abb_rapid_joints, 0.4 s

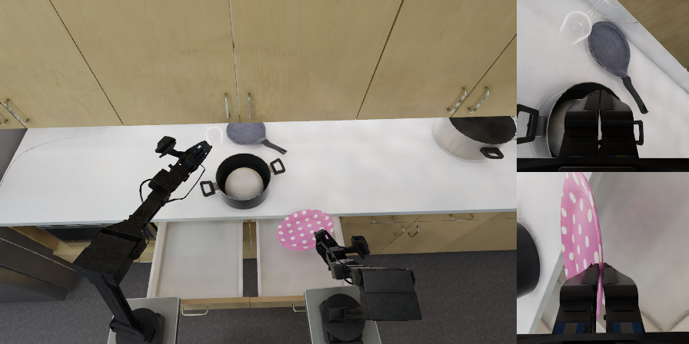R joints -3 -8 78 -9 -20 70, 254 -288 144, 62 1 -79, -71 -42 -56, 2. L joints -18 15 7 34 12 -83, 567 123 323, 82 -16 -55, 26 -76 60, 0. Camera -86 -48 1179, 54 -3 -84, -7 -100 -1
T_ROB_R: MoveAbsJ [-3.1,-7.5,77.7,-9.0,-20.0,70.3], vmax, fine, tool0;
T_ROB_R: g_MoveTo 2.4;
T_ROB_L: MoveAbsJ [-18.3,15.2,6.8,34.2,11.8,-83.0], vmax, fine, tool0;
T_ROB_L: g_MoveTo 0.0;

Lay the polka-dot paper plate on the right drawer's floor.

T_ROB_R: MoveAbsJ [-3.7,19.2,78.7,-5.4,-44.5,65.5], vmax, fine, tool0;
T_ROB_R: g_MoveTo 0.0;
T_ROB_L: MoveAbsJ [-17.9,14.9,8.0,39.3,3.4,-78.3], vmax, fine, tool0;
